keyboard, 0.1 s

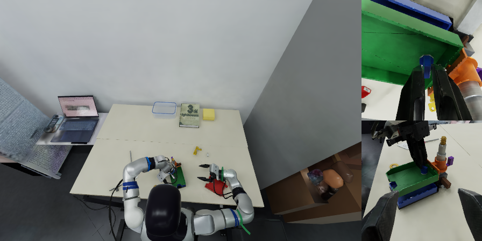R 94 877 303, -94 26 20, 21 -1 98, 60. L -59 940 333, 21 96 20, -60 -3 80, 6. Camera 1021, -2 79 62, 100 2 0

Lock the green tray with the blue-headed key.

L> e4 x6
